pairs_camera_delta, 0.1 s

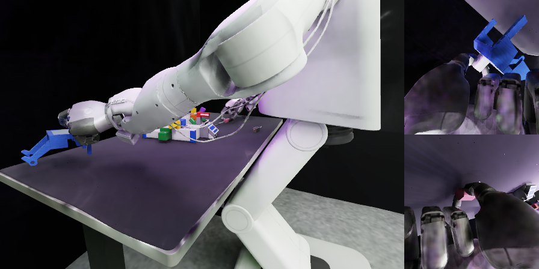R 145 -80 1180, -28 95 -10, 77 17 -61, 15, tips -36 -83 195, -34 -105 195, -18 -75 99, 1 -78 90, 19 -87 80. L -353 -26 588, -61 32 72, -73 11 -67, 17, tips -41 83 194, -40 109 195, -17 75 101, 3 76 93, 21 82 84. Camera 243, 0 -97 -26

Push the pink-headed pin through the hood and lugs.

R: position x=+0 y=-9 z=-2 rotation rx=+0.0 ry=+0.1 rz=-0.1 grip=-11 thumb thumb_x=+0 thumb_y=+0 thumb_z=+0 index index_x=+0 index_y=+0 index_z=+0 | L: position x=+0 y=+0 z=+0 grip=-11 thumb thumb_x=+0 thumb_y=+0 thumb_z=+0 index index_x=+0 index_y=+0 index_z=+0 ring ring_x=+0 ring_y=+0 ring_z=+0
